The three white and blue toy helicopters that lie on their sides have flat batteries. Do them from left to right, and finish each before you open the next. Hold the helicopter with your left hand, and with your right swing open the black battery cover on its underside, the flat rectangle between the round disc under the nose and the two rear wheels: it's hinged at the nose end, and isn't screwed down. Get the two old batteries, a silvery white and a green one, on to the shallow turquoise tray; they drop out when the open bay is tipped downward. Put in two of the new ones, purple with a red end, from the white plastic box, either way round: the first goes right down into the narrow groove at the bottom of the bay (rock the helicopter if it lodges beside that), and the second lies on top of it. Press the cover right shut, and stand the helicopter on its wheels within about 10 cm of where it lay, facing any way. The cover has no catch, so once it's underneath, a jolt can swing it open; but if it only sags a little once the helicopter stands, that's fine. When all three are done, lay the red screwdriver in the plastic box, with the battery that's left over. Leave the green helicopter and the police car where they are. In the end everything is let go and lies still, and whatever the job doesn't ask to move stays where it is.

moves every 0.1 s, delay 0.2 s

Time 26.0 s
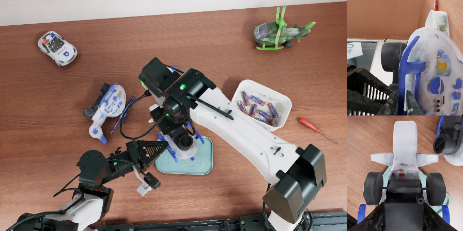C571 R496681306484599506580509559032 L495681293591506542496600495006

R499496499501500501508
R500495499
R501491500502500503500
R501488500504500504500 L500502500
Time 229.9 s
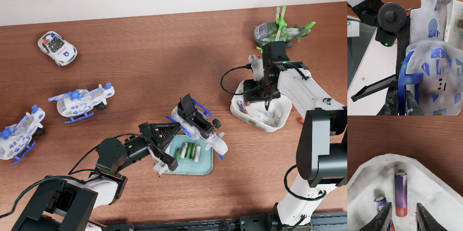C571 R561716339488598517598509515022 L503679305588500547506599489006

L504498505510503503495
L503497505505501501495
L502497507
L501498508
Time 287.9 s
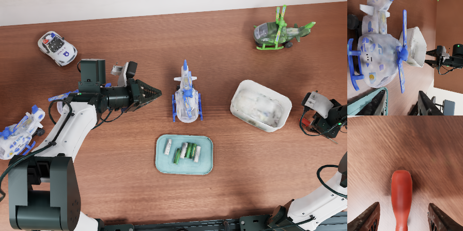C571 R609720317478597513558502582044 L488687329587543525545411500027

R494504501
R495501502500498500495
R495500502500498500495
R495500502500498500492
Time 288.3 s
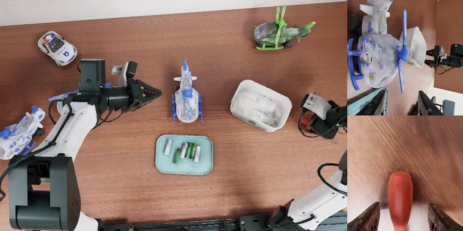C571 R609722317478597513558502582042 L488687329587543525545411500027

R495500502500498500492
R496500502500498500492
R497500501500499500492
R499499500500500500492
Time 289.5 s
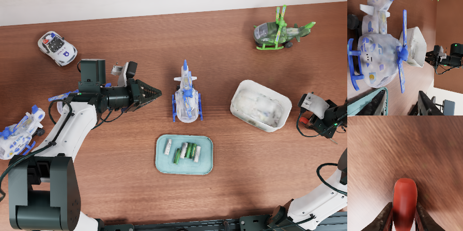C571 R608722317478597513556502583019 L488687329587543525545411500027

R490453510502503499500
R488439523507506496500
R481444529508508496500
R475455528506510497500
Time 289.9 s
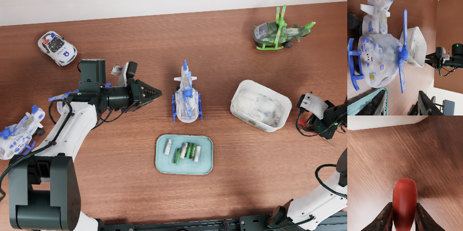C571 R603715316475597508556508583019 L488687329587543525545411500027

R470466525504511498500
R481474518503510499500
R480476519504511498500
R476477522504511498500
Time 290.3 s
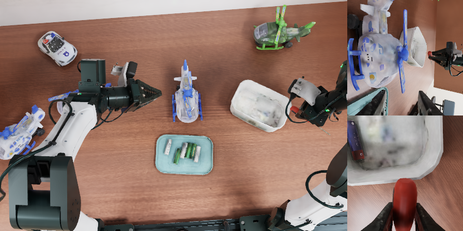C571 R592707323477597510560506580019 L488687329587543525545411500027

R468477526504511498500
R477479523505510499500
R478479524505511498500
R475480525505511498500
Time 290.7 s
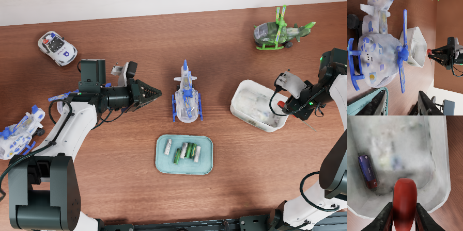C571 R582705326478597509563507577019 L488687329587543525545411500027

R468479529506511498500
R476482524506510499500
R481486522505510499500
R484490520504510499500
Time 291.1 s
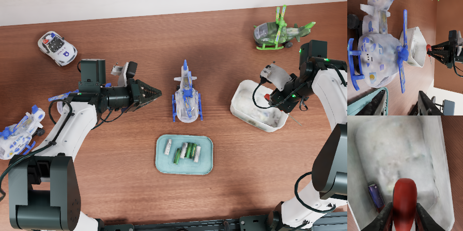C571 R572703331480597512568505573019 L488687329587543525545411500027

R482491521504509500500
R484494519504508500500
R490495516503507500500
R495497514503506500500
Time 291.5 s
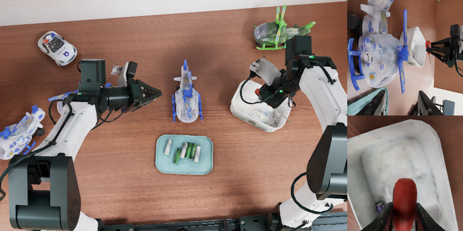C571 R566703334482597514572503570019 L488687329587543525545411500027

R497499513503505500500
R497501513503504500500
R496503510502503500500
R496504509501503500500
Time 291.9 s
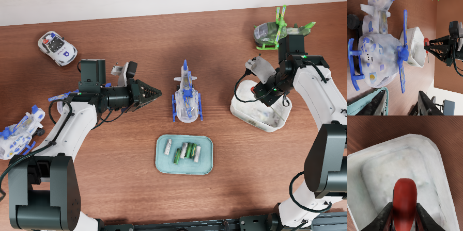C571 R564704336482597516574502567019 L488687329587543525545411500027

R497505507501503500500
R498504506501503500500
R499502505
R500502502
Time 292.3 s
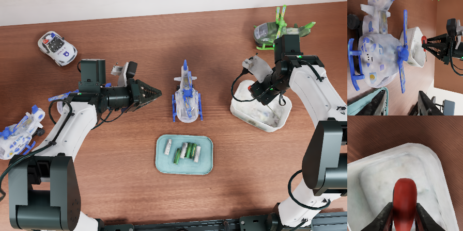C571 R563706338482597517574502567019 L488687329587543525545411500027

R500502502
R501501502
R501501502
R500501502
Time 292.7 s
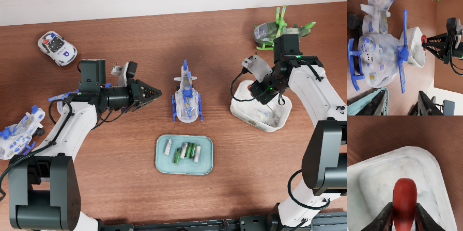C571 R563706338483597517575502566019 L488687329587543525545411500027

hold
hold
hold
hold
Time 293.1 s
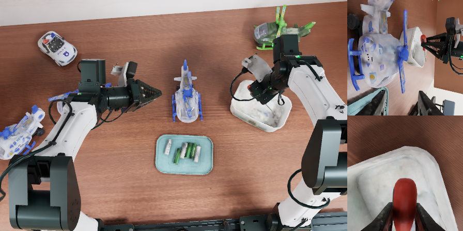C571 R563706338483597517576502565019 L488687329587543525545411500027

R498510501
R496521501501499500500
R496531497
R498535492496499500500
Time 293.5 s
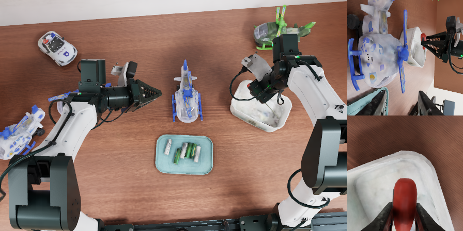C571 R562708340483596521576499565019 L488687329587543525545411500027

R500529493497500500500
R500522495
R500515496
R500513496
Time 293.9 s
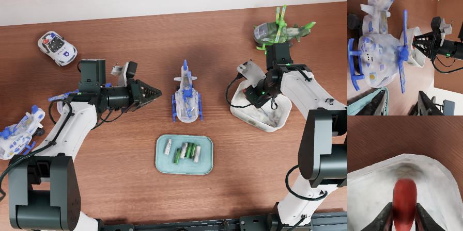C571 R561718339483597519575501566019 L488687329586543525545411500027

R500509495
R500506495
R500503496499499500515
R500502497499499500515
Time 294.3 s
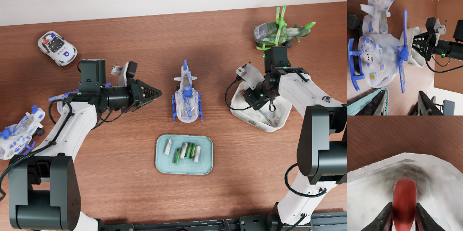C571 R561721339483597519575501566022 L488687329586543525545411500027

R500503497499499500509
R500503497
R500503497
R500502498
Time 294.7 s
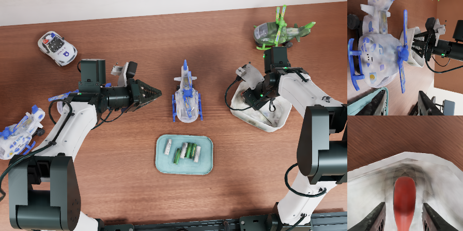C571 R561721339483597518575501566033 L488687329586543525545411500027

R500491498
R500482499
R500468500
R500454508504500500500
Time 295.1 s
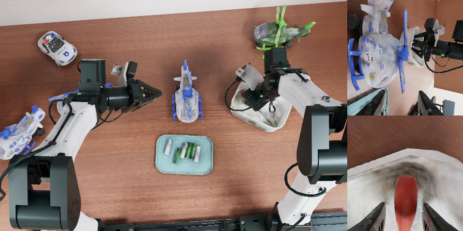C571 R561721336483598513575504566033 L488687329586543525545411500027

R500436515508500500500
R500425519510500500500
R501421517510500500500
R501423516509500500500
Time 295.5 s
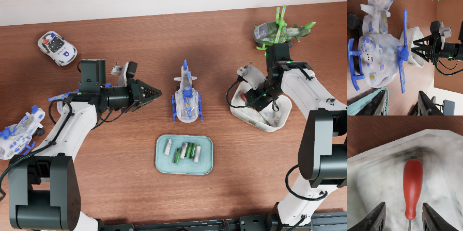C571 R561708335483598510575506565033 L488687329586543525545411500027

R501443513509500500500
R502462512509500500500
R502476507507500500500
R502479506506500500500
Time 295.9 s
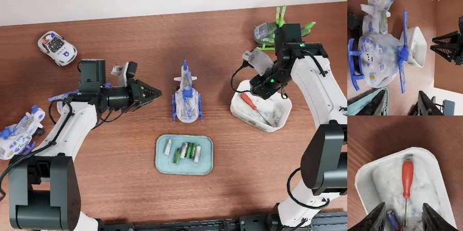C571 R561696337483598513575504566033 L488687329586543525545411500027

R502479506506500500500
R502479506505500500500
R501481506505500500500
R501486505504499500500
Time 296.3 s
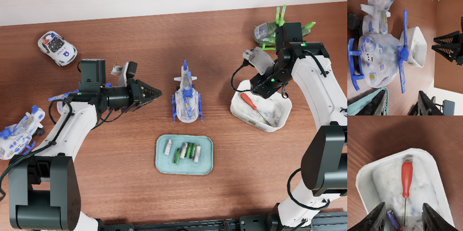C571 R561695338483597514575504566033 L488687329586543525545411500027

R500494501
hold
hold
hold
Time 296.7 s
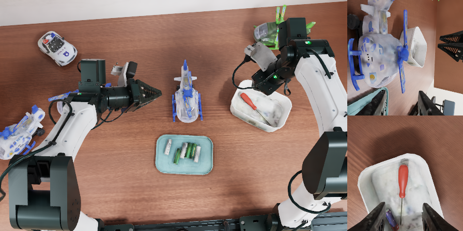C571 R561691339483597518575501567033 L488687329586543525545411500027

hold
hold
hold
hold
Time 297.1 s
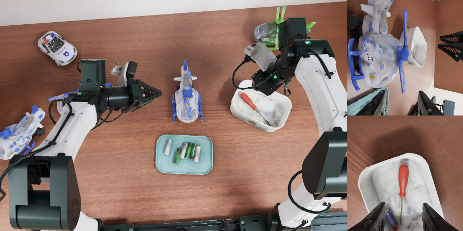C571 R561691339483597518575501567033 L488687329586543525545411500027

hold
hold
hold
hold
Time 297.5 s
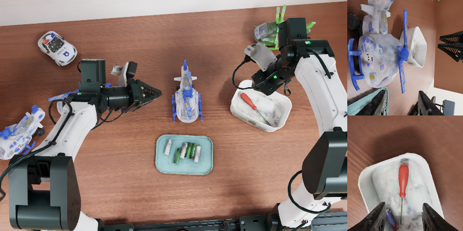C571 R561691339483597518575501567033 L488687329586543525545411500027

hold
hold
